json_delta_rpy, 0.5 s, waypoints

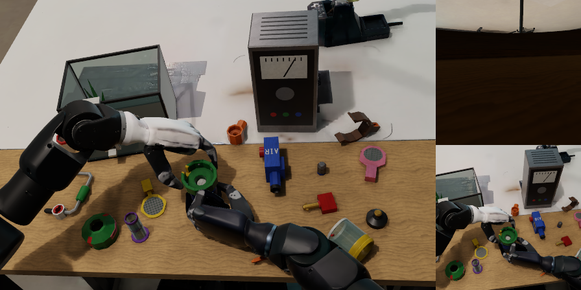R 443 24 31, 82 53 -22, -54 84 0, 47, tips -18 69 182, -20 138 190, -26 87 129, -44 91 126, -64 96 121. L 449 34 69, -37 -33 -87, 65 -76 1, 60, tips 9 84 159, 9 169 163, 19 114 109, 37 109 105, 54 114 103. Camera 12 -189 710, 60 23 -76, 19 -97 -14

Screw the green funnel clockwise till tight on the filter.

{"right": {"position": {"x": -9.7, "y": 4.6, "z": -13.1}, "rotation": {"roll": -0.9, "pitch": 1.1, "yaw": 1.3}, "grip": 0.00, "thumb": {"thumb_x": 0.0, "thumb_y": -0.4, "thumb_z": 0.0}, "index": {"index_x": 0.0, "index_y": -0.3, "index_z": 0.0}}, "left": {"position": {"x": -0.1, "y": 0.3, "z": -1.4}, "rotation": {"roll": 1.3, "pitch": 0.1, "yaw": -6.8}, "grip": 1.00, "thumb": {"thumb_x": -0.2, "thumb_y": -2.3, "thumb_z": -0.1}, "index": {"index_x": -0.6, "index_y": 6.4, "index_z": -1.3}, "ring": {"ring_x": 0.0, "ring_y": 0.0, "ring_z": -0.1}}}
